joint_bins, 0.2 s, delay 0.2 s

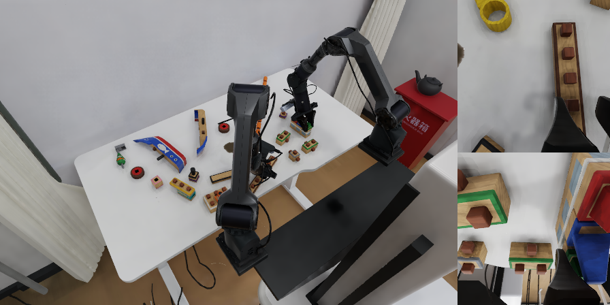R joints 6 139 -74 1 56 1, 272 -274 55, -49 -4 -87, 8 -100 0, 31. L joints -42 131 -37 18 -31 7, 207 36 52, 19 -47 -86, -93 -37 0, 37. Camera -257 508 932, 53 -37 -77, -57 -82 0

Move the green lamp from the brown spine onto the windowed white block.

127 130 128 129 125 126 0 128 128 128 128 128 128 74
